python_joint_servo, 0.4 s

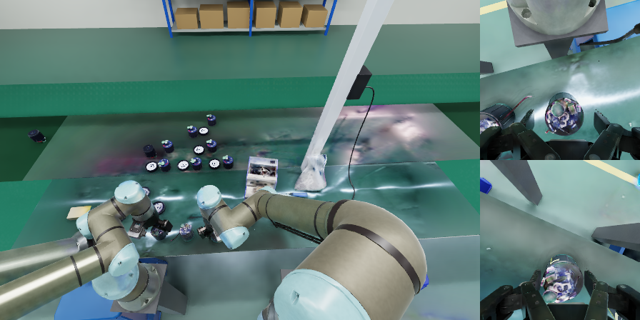R joints 130 -88 136 -139 -91 11, 202 38 46, 1 0 -100, -50 87 0, 65. L joints 44 -136 159 -114 -90 -35, 203 287 49, 0 0 -100, 18 98 0, 87. Camera -120 -63 926, 63 2 -77, 4 -100 1
right.servo_j([2.270, -1.542, 2.377, -2.421, -1.583, 0.191])
right.gripper.move(0.065)
left.servo_j([0.774, -2.376, 2.783, -1.992, -1.578, -0.609])
left.gripper.move(0.087)

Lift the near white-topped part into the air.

right.servo_j([2.268, -1.547, 2.366, -2.394, -1.580, 0.189])
right.gripper.move(0.088)
left.servo_j([0.774, -2.425, 2.732, -1.895, -1.578, -0.609])
left.gripper.move(0.088)
